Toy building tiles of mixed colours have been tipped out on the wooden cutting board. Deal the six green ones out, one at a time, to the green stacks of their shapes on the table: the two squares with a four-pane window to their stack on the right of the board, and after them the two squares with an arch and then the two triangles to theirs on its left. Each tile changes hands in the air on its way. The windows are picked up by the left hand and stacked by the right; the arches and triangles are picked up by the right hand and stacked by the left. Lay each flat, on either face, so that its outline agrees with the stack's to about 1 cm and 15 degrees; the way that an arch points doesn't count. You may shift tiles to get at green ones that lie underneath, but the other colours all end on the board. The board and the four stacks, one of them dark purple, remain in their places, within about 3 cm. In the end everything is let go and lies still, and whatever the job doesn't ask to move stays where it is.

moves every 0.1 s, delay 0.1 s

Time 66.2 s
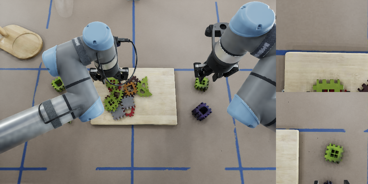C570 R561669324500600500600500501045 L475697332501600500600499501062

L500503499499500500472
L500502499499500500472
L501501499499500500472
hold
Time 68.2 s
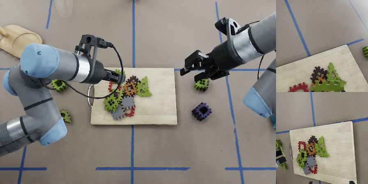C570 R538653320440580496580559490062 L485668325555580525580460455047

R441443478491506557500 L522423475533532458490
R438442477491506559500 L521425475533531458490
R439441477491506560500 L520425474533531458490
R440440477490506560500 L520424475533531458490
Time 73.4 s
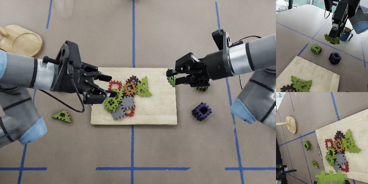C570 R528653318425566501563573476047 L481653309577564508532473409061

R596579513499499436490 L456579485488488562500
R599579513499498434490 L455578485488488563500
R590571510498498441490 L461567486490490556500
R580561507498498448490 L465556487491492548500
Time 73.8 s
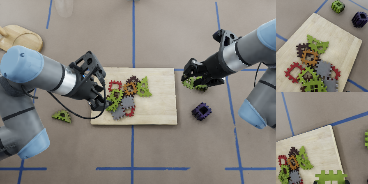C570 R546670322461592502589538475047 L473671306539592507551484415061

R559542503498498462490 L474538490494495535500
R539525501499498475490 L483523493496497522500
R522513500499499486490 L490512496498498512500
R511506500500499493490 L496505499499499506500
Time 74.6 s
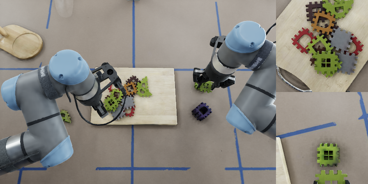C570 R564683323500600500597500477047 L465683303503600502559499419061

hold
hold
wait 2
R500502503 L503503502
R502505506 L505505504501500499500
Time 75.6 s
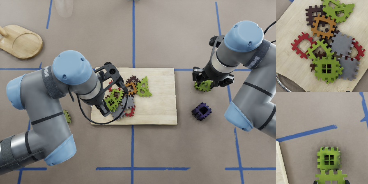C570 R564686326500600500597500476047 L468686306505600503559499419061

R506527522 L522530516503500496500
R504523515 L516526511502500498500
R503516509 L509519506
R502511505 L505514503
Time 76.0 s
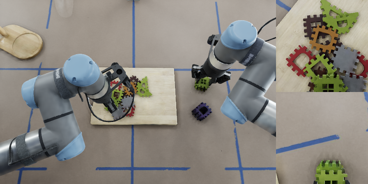C570 R566693332500600500597501476047 L474693310509599506558500419061

R501507502 L503509501
R500504501 L502505501
R500502500500500499515 L501503500500500500473
R500501500500500499515 L501502500500500500473
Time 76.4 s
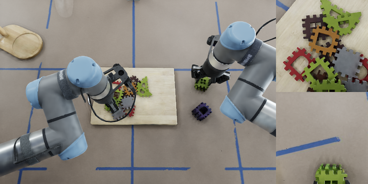C570 R566695332499600500597501476047 L474696311509599506558500419061

R500501500500500499515 L501501500500500500473
R500500500500500499515
R500500500500500500511 L500500499500500500487
L500500499500500500487
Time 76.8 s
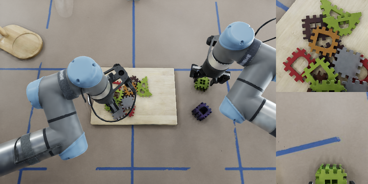C570 R566695332500600500597500476062 L475696311509599506558500419047

L500500499500500500487
hold
R498489499500500502500 L500489499500500498490
R496478498500500504500 L500478498501501496490
R484463494500500513500 L505462499502503487490
R474451490499500522500 L509450500504504479490
R457438483499500535500 L517435502506507466490
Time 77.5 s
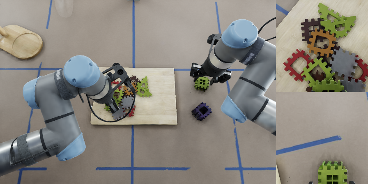C570 R564691332496600500597504476062 L476692310513599507557498418047

R444428478499500545500 L523425502507509456490
R434420473499501553500 L527416502508511449490
R429415470499501557500 L529410501509512444490
R428412467499500560500 L529406500510513442490
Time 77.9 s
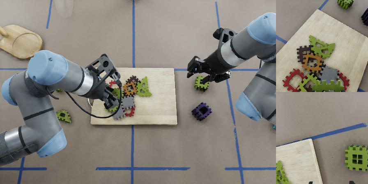C570 R551676328462593500590537476062 L482676311546588510549485414047

R429411466498500561500 L528406500510513441490
R428408465498500563500 L527405499510514441490
R425404463498499565500 L526405499510514440490
R424403462498499566500 L525407499510513443490
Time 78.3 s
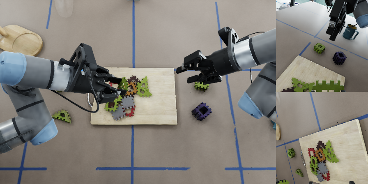C570 R534657322426567501565572475062 L490654312582557510529473408047

R424402462498499567500 L523412499509513445490
R435414466498499559500 L517428499507510455490
R448428471497499549500 L512445499506508466490
R467451480497499534500 L506465500504505478490
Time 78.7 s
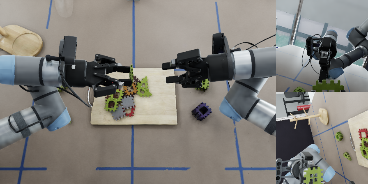C570 R518639315404529501528593476062 L496636311598519504509472404047

R481470488498499521500 L503479500502503487490
R490484493499500511500 L501489501501502494490
R495492497499500505500 L500494501500501497490
R498496498 L500497501
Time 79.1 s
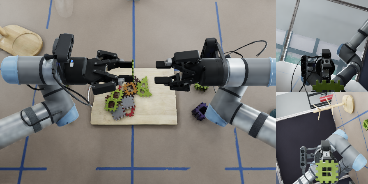C570 R510627310400502500502597474062 L497627311600501500500474403047

R499498499 L499498501
hold
hold
hold
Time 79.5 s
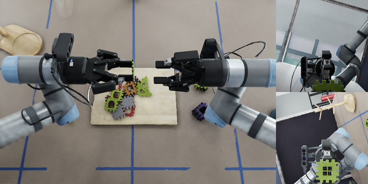C570 R510626310400500500500596474062 L497627311600500499499474404047

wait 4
R496501501
R492500502
R478499503501500498500
R465499505501501497500
R460499504500501496500
R459500504500501496500
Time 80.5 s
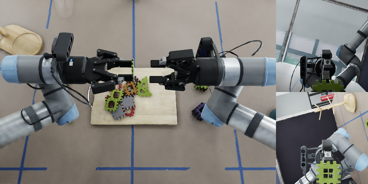C570 R506626311400502500502597474062 L497627311600500500500474404047

R467500503
R474499502
R483500501
R490500501
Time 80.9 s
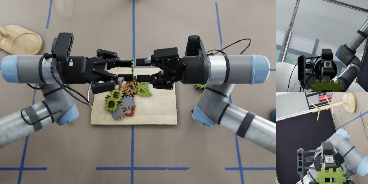C570 R497626311400504501504596474062 L497627311600500500500474404047

R494500500500500500472
R497500500500500501472
R498500500500500501472
hold
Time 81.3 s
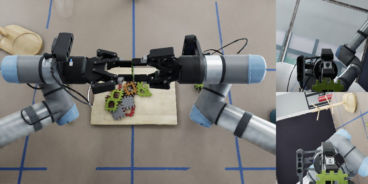C570 R496626312400505501504596474056 L497627311600500500500474403047

R501500500500500500484
R501499500500500500488
R501499500500500500488
R501499500500500500488
L501500500500500500515
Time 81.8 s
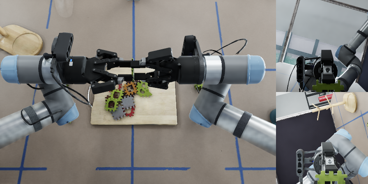C570 R495626312400504501504596474047 L497627311600500500500474403047

L500500500500500500515
R511501500500500499490 L490502500500499501515
R522502500500500497490 L479503499499498502515
R538514503500500489490 L467511497494494508507
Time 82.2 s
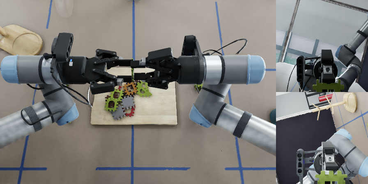C570 R496626311400504501504596474047 L497627311600500500500474404058

R550525506500499480490 L458517496490490513500
R563542509501499467490 L449529493483483522500
R572556512501499456490 L442538490478477529500
R580567514501499448490 L437546487473473535500
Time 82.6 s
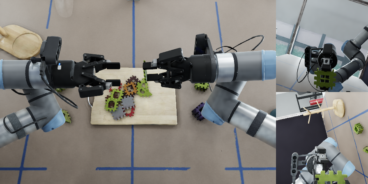C570 R506632313402519501518595474047 L488631310599510507510467406061

R586573514500499443490 L434551484470470539500
R590576514500499440490 L431554482469468541500
R593577513499499439490 L429555481468468542500
R595578513499499438490 L427555480468467542500
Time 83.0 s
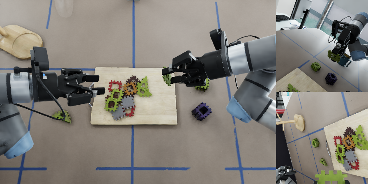C570 R524649317420560501558578476047 L473643307587543523543454422061

R599580513499499436490 L426555480468467543500
R600580513499498436490 L426555479468467543500
R601579513499498435490 L426554479468467543500
R590568509499498443490 L426553478468468542500
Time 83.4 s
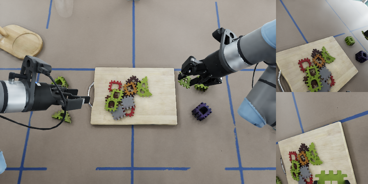C570 R542666321454589502586545475047 L456657303558577526577459451061

R576555506498498452490 L426552477468468542500
R554536502498498467490 L432547478471470539500
R534521500499499480490 L438542481473472535500
R519510499499499489490 L453531486480478527500
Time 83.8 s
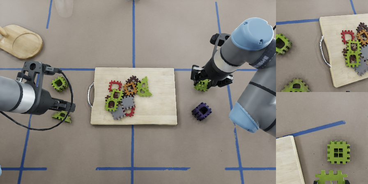C570 R560680323493600500597507476047 L439670298522597514596481482061

R510505499500500495490 L466521490485484520500
R505502499 L479513494491490512500
R503501500 L488506497495494507500
L494503499498497503500
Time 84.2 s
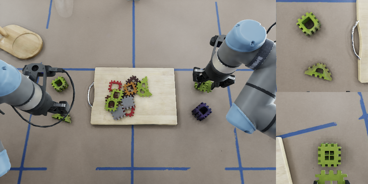C570 R563682323500600500597500476047 L430677295502600501600498498061

L497501500
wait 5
R500502503
R501505506
R504516517
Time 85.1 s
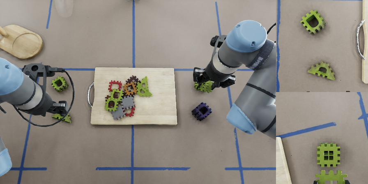C570 R564682323500600500597501476047 L429677294500600500600500500061

R506525527
R507530530
R507532530
R505528522
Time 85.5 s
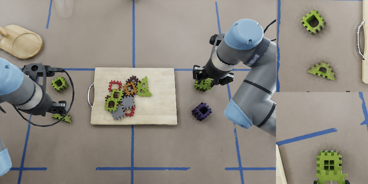C570 R565687328499600500597501476047 L429677294500600500600500500061

R503524515
R502517508
R501512504
R500508502
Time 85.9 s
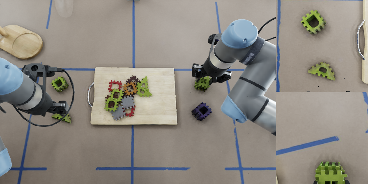C570 R566693332499600500597501476047 L429677294500600500600500500061

R499505501
R499503500500500499515
R499502500500500499515
R499502500500500499515
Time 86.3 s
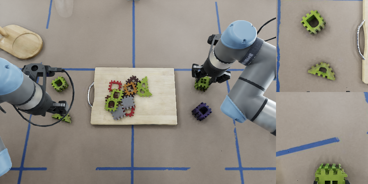C570 R566694333499600500597501476047 L429677294500600500600500500061

R500502500499500499515
R500501500499500500511
hold
hold
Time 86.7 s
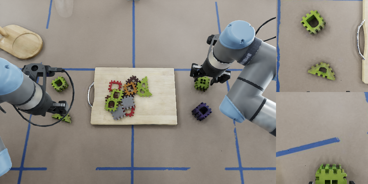C570 R566694333500600500597500476062 L429677294500600500600500500061

hold
hold
hold
hold
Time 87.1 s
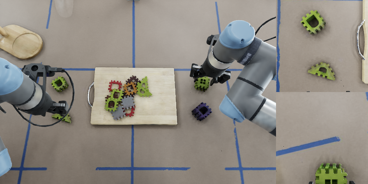C570 R566694333500600499597500476062 L429677294500600500600500500061

hold
R500490500
R500481500
R492469497
R485460495
R462467489
R441476485500501499500
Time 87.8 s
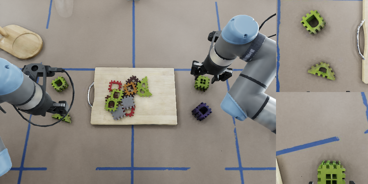C570 R564688332500600500597500476062 L429677294500600500600500500061

R419486479
R403495474
R393498471
R388501470500501499500
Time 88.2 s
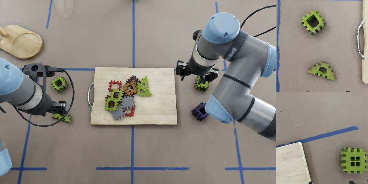C570 R547684328500600500597500475062 L429677294500600500600500500061

R385502469
R383502468499501498500
R382502468
R382502468
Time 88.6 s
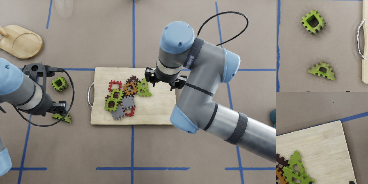C570 R520684322501600499597499475062 L429677294500600500600500500061

R386502469
R389502469500501499500
R407501474
R424501478
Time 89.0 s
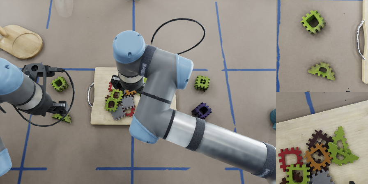C570 R493684315502600499597498474062 L429677294500600500600500500061

R448500484
R467500489
R482500493
R490501496
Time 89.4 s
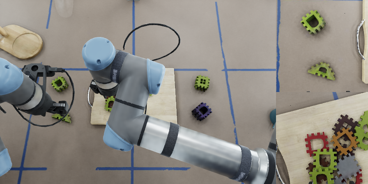C570 R479684311502600499596498474062 L429677294500600500600500500061

R495501497
R497501498
R498500498
hold
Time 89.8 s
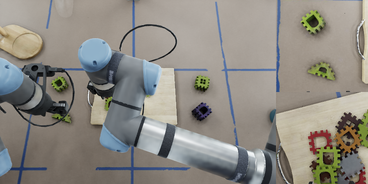C570 R477685311502600499596498474062 L429677294500600500600500500061

hold
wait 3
R502503503499500499500
R502507506
R504518514499500497500
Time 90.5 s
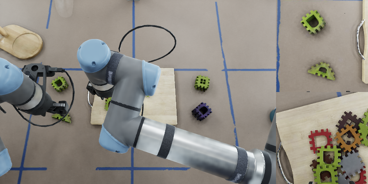C570 R477685310503600499596497474062 L429677294500600500600500500061

R506528523499500496500
R507532524499500496500
R507533523499500497500
R505528516
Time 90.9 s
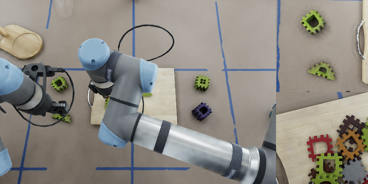C570 R478690314505600498596494474062 L429677294500600500600500500061

R504523511
R502516507
R502510504
R501505503
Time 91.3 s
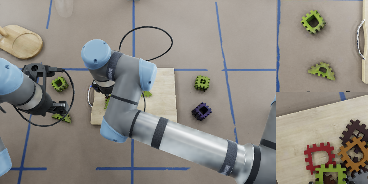C570 R479696317507600497596493474062 L429677294500600500600500500061

R501503502
R500501502500500500472
R500501501500500500472
R500500501500500500472
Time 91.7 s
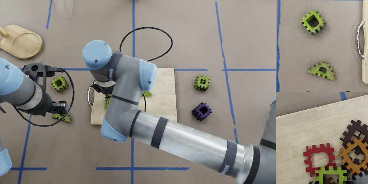C570 R479697317507600497596493474062 L429677294500600500600500500061

hold
R501500501500500500484
R501501500500500500488
R501501500500500500488
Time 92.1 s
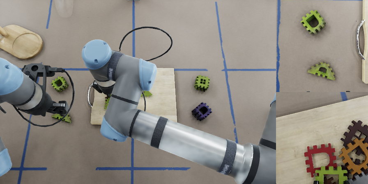C570 R479697317506600497596493474047 L429677294500600500600500500061

R501501500500500500488
R501500500 L501498501501501499500
R501499501 L503497501502502498500
R501496506 L513489505507507491500
R501494512 L521481508511512485500
R502479513500501504490 L534470512518518476500
R502464513500501507490 L544461515523524470500
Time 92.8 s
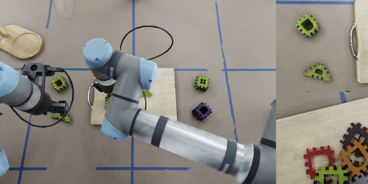C570 R480697319507600497596493474047 L432675295507600505600494495061

R503450506501500519490 L552454517528527464500
R509442500501500529490 L556449518530530461500
R512433493501500542490 L558446518532531459500
R516425488501500551490 L558445517532531459500
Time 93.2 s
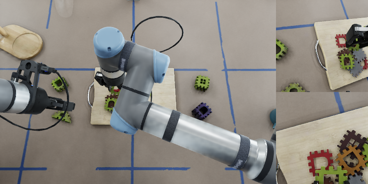C570 R481687321493600498596506473047 L444665300537591520591470470061

R518418485501500556490 L558444517532532458500
R521413482501500560490 L557444517533532458500
R523410481500500561490 L557443517533532458500
R524409480500499562490 L556443516533532458500
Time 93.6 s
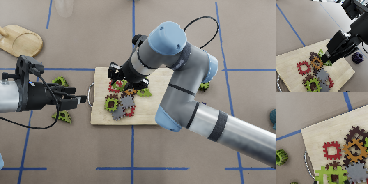C570 R484670319451587500584547473047 L459652304571565527565454439061

R526409479500499562490 L555443516533532458500
R527408479501499564490 L554444515533531458500
R529409479501499564490 L549449514530529462500
R529409480501499564490 L543454512527526465500
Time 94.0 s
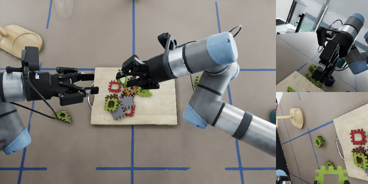C570 R488650315417556500554580474047 L473639308594529517529458414061

R527420482500499556490 L531465509520520474500
R525432484500499548490 L522475506514514482500
R519451487499499535490 L512485504509508489500
R511469491499499522490 L506491502505504494500
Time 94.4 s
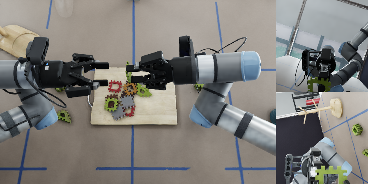C570 R494632312401515501514596475047 L482630310600504503504470405061

R506483494499499512490 L503496502503502497500
R502491496499500506490 L501498501
R500495498499500503490
R498497498
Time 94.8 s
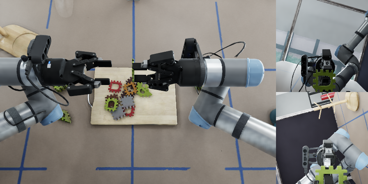C570 R496627310400501500501597474047 L483628311600500500500473404061

R498499499
R498500499
hold
hold
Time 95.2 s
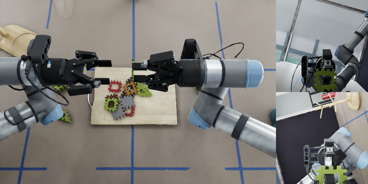C570 R496626310400499500499596474047 L483628311600500500500474404061

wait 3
L504500500
L509499500
L523498501
L536498502
L541498501
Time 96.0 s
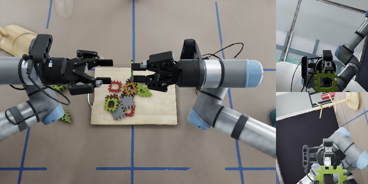C570 R496627310400500500500596474047 L485628311600500500500474403061

L542499501
L534499500
L526500500
L517500500
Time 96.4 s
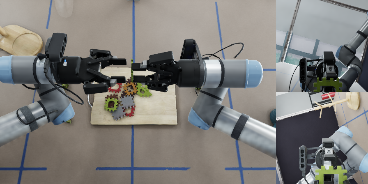C570 R496627310400500500500596474047 L494627312600500500500474403061

L510501500
L506501499500500499473
L504501499500500499473
L503501499500500499473
